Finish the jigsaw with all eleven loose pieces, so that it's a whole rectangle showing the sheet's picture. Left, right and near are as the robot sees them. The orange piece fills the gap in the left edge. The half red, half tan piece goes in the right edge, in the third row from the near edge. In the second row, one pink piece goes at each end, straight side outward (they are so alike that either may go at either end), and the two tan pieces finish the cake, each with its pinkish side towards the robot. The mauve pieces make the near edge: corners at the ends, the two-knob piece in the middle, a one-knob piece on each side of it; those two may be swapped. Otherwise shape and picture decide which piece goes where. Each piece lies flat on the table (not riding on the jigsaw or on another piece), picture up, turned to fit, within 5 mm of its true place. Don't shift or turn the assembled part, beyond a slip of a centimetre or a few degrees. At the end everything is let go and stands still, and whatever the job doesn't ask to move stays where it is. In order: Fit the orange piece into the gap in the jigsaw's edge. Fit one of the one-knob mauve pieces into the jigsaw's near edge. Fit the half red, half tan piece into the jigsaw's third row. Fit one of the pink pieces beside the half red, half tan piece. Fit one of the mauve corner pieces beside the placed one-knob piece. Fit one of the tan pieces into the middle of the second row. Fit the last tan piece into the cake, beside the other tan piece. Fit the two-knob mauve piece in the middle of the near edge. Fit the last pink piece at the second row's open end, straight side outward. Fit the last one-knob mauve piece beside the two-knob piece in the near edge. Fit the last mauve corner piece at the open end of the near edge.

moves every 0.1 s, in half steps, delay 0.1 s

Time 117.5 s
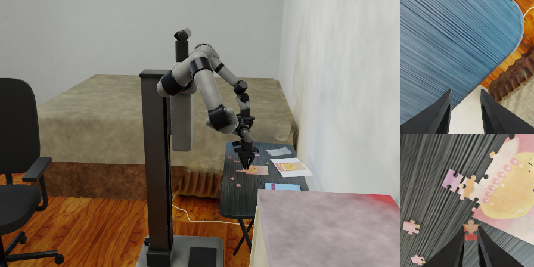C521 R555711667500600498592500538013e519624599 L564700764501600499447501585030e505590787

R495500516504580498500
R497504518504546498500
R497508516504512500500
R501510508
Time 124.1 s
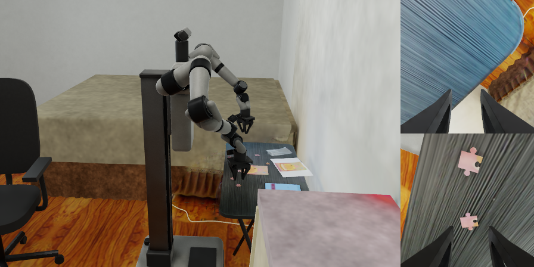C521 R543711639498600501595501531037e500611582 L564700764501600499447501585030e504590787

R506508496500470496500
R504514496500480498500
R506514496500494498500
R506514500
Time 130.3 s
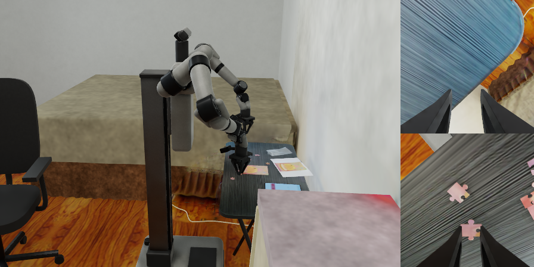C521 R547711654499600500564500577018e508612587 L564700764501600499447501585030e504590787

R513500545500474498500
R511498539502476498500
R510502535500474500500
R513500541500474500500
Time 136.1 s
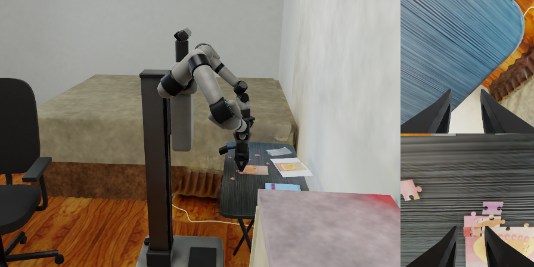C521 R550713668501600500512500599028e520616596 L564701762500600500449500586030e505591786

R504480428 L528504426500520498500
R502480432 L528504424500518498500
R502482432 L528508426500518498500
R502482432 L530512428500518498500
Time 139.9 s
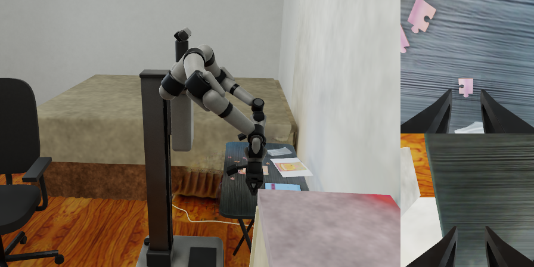C521 R553700588501600500511500599028e499588581 L578716724501600500497500600030e524619772

L500508500
L500508500
L498504498
L498502498
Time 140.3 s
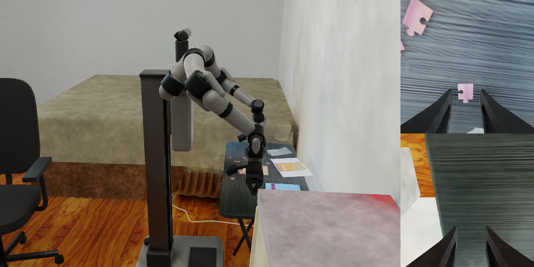C521 R553700588501600500511500599028e499588581 L577717724501600500497500600030e524620772

L500502500
hold
L500502500
hold
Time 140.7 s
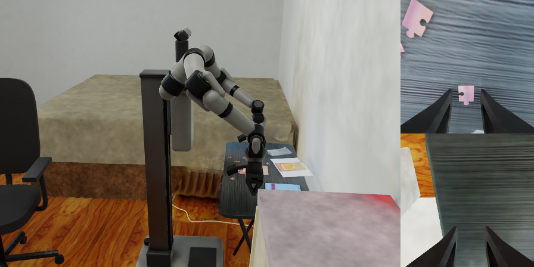C521 R553701588501600500511500599028e499588581 L577718724501600500497500600030e524620772

L500504500
hold
hold
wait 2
L500502500500498500478
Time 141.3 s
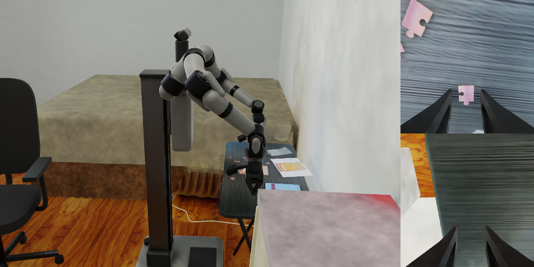C521 R553701588501600500511500599028e499588581 L577718724500600500498500600030e524620772

L500502500500498500478
L498502502500498500490
L498502500500498500495
L500502500500498500495
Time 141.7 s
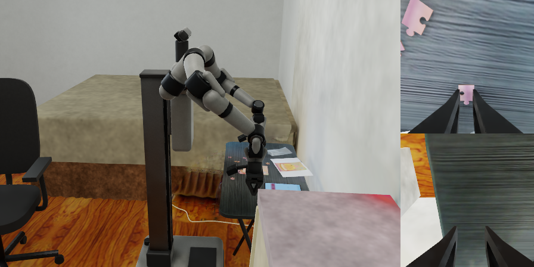C521 R553701588501600500511500599028e499588581 L578718724501600500497500600013e524621772

L500502500500498500495
L500496500
L498492500
L500480500
L498468502
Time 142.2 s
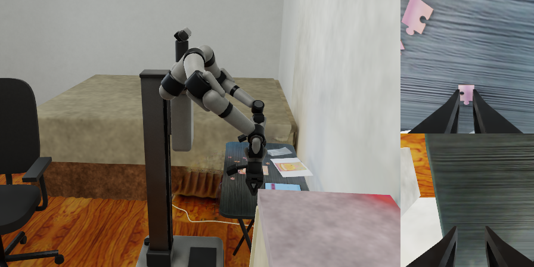C521 R553701588501600500511500599028e499588581 L578718724501600500497500600013e524620772

L500474500
L504484502
L500494502
L498494502
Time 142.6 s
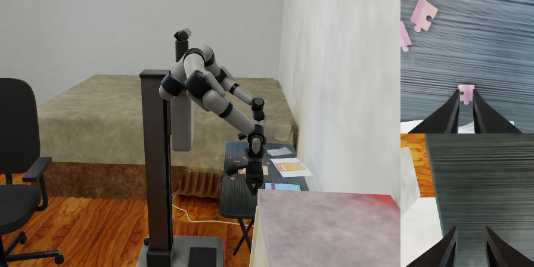C521 R553701588501600500511500599028e499588581 L578714724501600500497500600013e524618773

L498494502
L500496500
hold
L500496498
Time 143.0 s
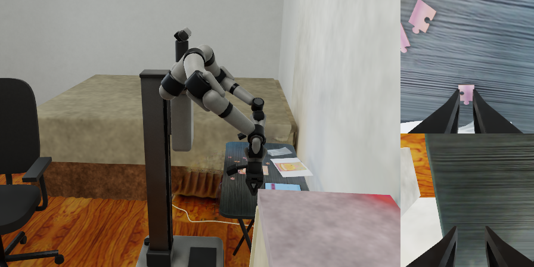C521 R553701588501600500511500599028e499588581 L577715724500600500496500600013e524618773

hold
hold
hold
hold
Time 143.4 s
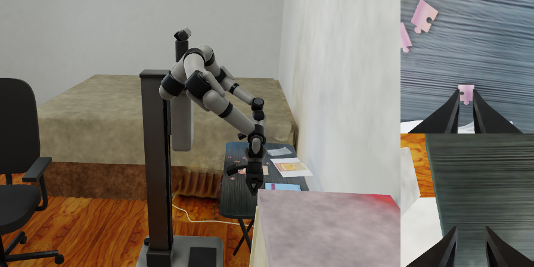C521 R553701588501600500511500599028e499588581 L577714724500600500496500600013e524618773

L491490487500484500490
L484484471500468500490
L469484452500464500490
L461490446500464500490
L468498462498478502490
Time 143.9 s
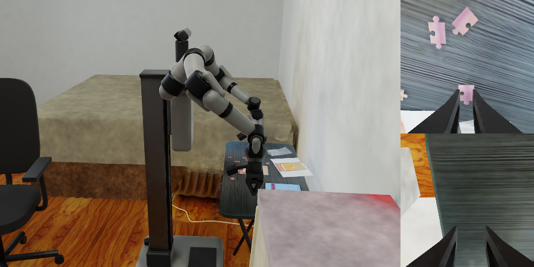C521 R553701588501600500511500599028e499588581 L575711717502600500475500597013e522617775

L470500462500476502490
L469502454502466500490
L467500452496480502490
L467504450496480502490
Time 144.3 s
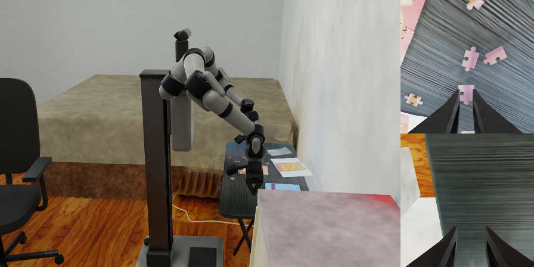C521 R553701588501600500511500599028e499588581 L569710708502600500457500590013e520620775

L471502450500468500490
L471500452498480500490
L469502448498480500490
L475500451502468498490
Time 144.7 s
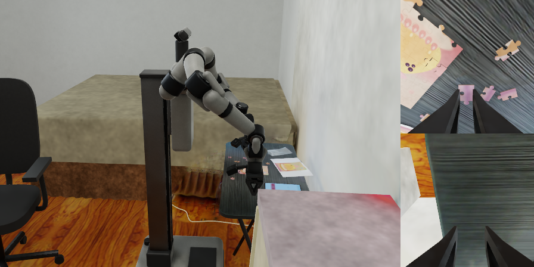C521 R553701588501600500511500599028e499588581 L563711699500600500441500581013e519626772

L473500454498478500490
L469498444496480500490
L477498447500468498490
L475500451498480500490
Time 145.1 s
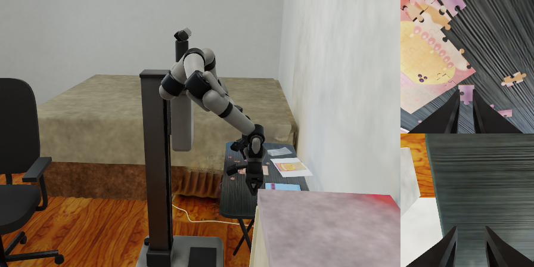C521 R553701588501600500511500599028e499588581 L558711692501600501426500567013e519632768

L471498446496480500490
L477498447500468496490
L477498449498478498490
L475500453498482500490e518516459
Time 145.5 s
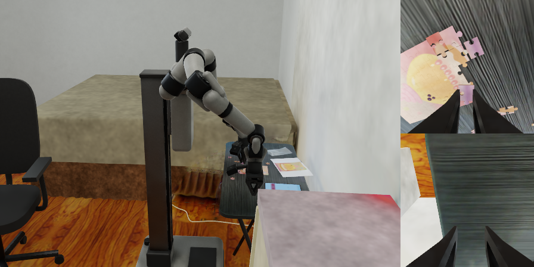C521 R553701587501600500511500599028e499588581 L552711681500600500415500553013e520640760

L488500465500474498490e523508457
L485496455498478498490
L494492466498488498490
L495496478500484498490
